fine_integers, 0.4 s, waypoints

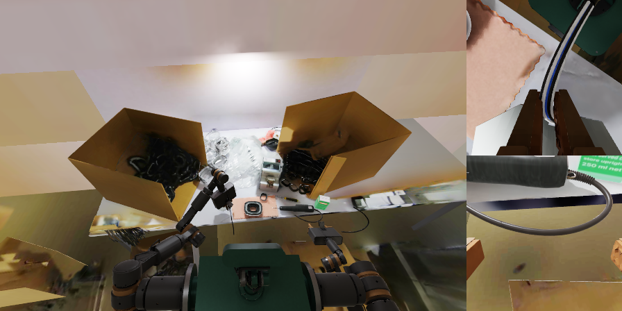R 360 -431 50, 79 0 -61, 0 -100 0, 72. L 463 79 86, -25 -21 -94, -63 78 0, 5. Camera -108 50 1204, 66 -1 -75, -2 -100 -1
36028,-43069,5045,28220,-51,13782,7200,46278,7879,8646,9416,-26606,1640,531

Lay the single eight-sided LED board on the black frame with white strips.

36034,-43097,5056,28213,-54,13786,7200,47339,-4898,8568,15608,-23945,2679,0
